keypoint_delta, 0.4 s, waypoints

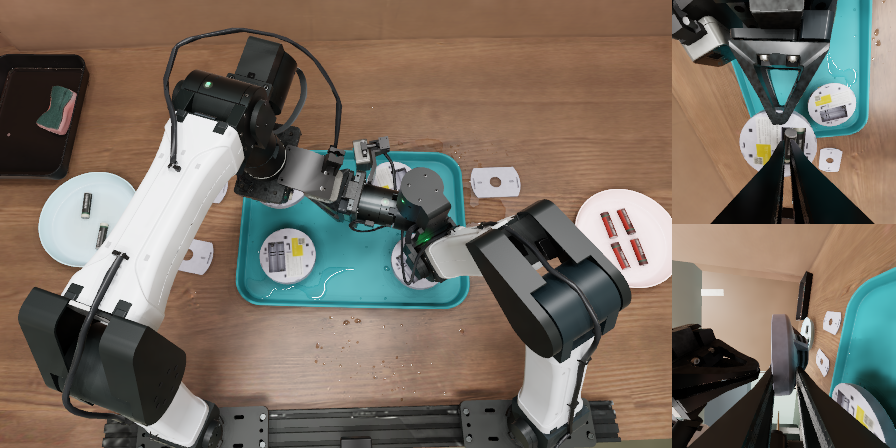R -52 661 291, -97 2 26, 5 99 11, 23. L -82 620 284, 14 98 14, -24 17 -96, 7. Camera 809, -1 94 33, 100 1 0

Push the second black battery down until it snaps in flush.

R499498499502525503500479498 L501544514495500472493508464
